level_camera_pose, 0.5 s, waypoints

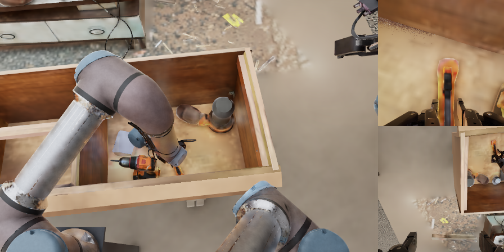R 334 483 368, 1 87 49, -100 1 -1, 88. L -86 1284 375, 16 88 -44, -90 -5 -43, 30. Camera 1312, -2 92 40, 100 2 0
R584621342501587549400501499088 L478821344516588456410495457030

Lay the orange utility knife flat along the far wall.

L479770344490588454401495511000
